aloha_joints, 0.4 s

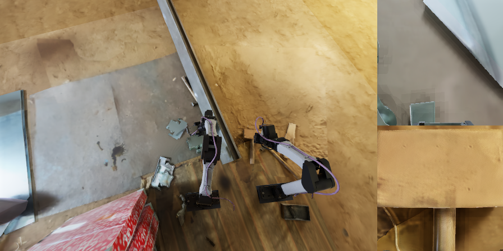R joints 7 100 49 -18 7 19, 350 -205 135, 36 -8 -93, -22 -98 0, 49. L joints -11 149 107 -56 -37 -118, 452 245 69, 1 61 -79, 97 20 17, 16. Camera 147 304 1204, 30 -3 -95, -10 -100 0
[-0.189, 2.596, 1.869, -0.975, -0.644, -2.064, 0.18, 0.127, 1.753, 0.853, -0.319, 0.128, 0.329, 0.55]

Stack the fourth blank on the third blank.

[-0.187, 2.626, 1.864, -0.954, -0.643, -2.061, 0.32, 0.127, 1.753, 0.853, -0.321, 0.128, 0.329, 0.54]
